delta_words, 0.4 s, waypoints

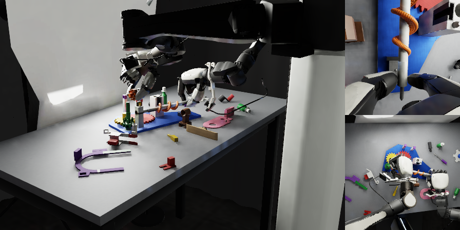R 53 432 1484, -37 92 7, -61 -31 73, 13, tips -14 -90 78, -13 -52 83, -23 -74 14, -41 -74 7, -58 -73 -5. L -134 362 1340, -24 96 -16, -62 -2 78, 36, tips 12 -102 79, 13 -41 79, 18 -72 14, 35 -73 4, 53 -71 -3. Camera 492, 0 31 95, 100 0 0

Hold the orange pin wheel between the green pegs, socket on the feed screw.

R left 1 up 1 near 2 tipaway 0 close 13t500499500i500501500 L down 9 tipaway 0 close 36t500500500
